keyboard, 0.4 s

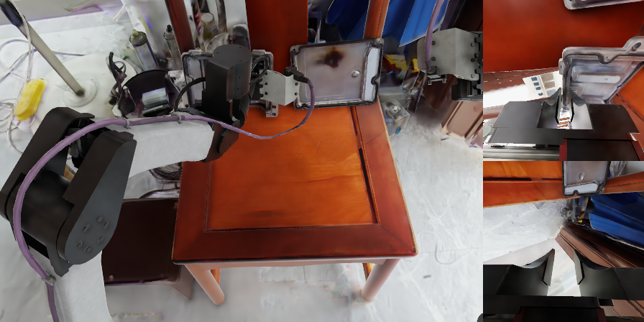R 305 492 406, -28 83 48, 5 -49 87, 41. L -83 546 546, 15 30 94, -5 95 -29, 15. Camera 691, -10 86 49, 99 11 0

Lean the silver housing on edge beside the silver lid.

L> r3 z28
